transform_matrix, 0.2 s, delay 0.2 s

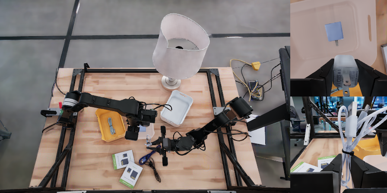R -162 -10 147, -1 99 -13, 100 1 -1, 9. L -48 61 116, -1 -2 -100, -99 15 1, 27. Camera -313 4 1036, 43 0 -90, 0 -100 0
right matrix: 0.005 1.000 -0.011 -0.162 0.132 0.010 0.991 -0.010 0.991 -0.007 -0.132 0.147; gripper: 0.009
left matrix: -0.150 -0.989 -0.008 -0.048 -0.989 0.150 -0.017 0.061 0.018 0.006 -1.000 0.116; gripper: 0.027

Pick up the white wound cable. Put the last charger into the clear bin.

right matrix: 0.027 1.000 -0.004 -0.162 0.084 0.002 0.996 -0.008 0.996 -0.027 -0.084 0.150; gripper: 0.000
left matrix: 0.039 -0.999 -0.002 0.029 -0.999 -0.039 -0.021 0.027 0.020 0.003 -1.000 0.062; gripper: 0.000
